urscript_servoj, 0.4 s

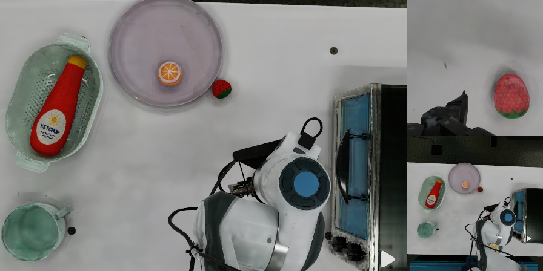R joints -21 17 6 -141 -3 155 -29, 450 -118 78, -2 0 -100, 28 -96 -1, 83. Camera 503 21 1061, 4 -2 -100, 2 -100 2
servoj([-0.3715, 0.2938, 0.1068, -2.4602, -0.0473, 2.6987, -0.4997])
rq_move(0)

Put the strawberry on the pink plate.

servoj([-0.4183, 0.2558, 0.1101, -2.5024, -0.0432, 2.7164, -0.5980])
rq_move(1)
